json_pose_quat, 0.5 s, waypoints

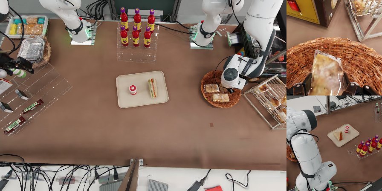R 444 139 45, -17 47 -87, 94 34 0, 64. Camera 878 -488 1042, -32 0 -95, -4 100 1
{"arm": {"position": [0.444, 0.139, 0.045], "rotation": [0.212, -0.553, -0.792, -0.148], "gripper": 0.064}}

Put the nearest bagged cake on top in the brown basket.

{"arm": {"position": [0.444, 0.136, 0.090], "rotation": [0.205, -0.555, -0.794, -0.142], "gripper": 0.088}}
